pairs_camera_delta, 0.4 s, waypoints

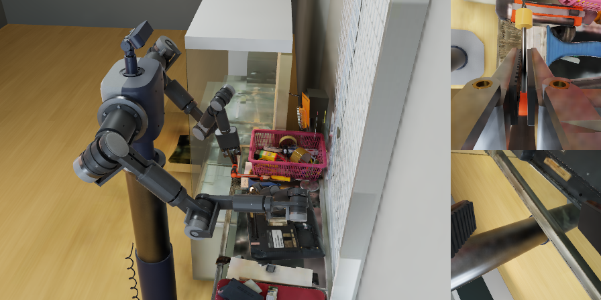R 111 207 1791, -38 21 90, 36 93 -6, 75. L 42 52 1991, 22 68 70, 98 -15 -15, 4. Camera 1308, 0 -83 -56

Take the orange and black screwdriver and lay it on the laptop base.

R: position x=-38 y=-109 z=+76 rotation rx=+18.5 ry=-12.5 rz=-7.7 | L: rotation rx=+0.0 ry=+0.1 rz=+0.0 grip=-4
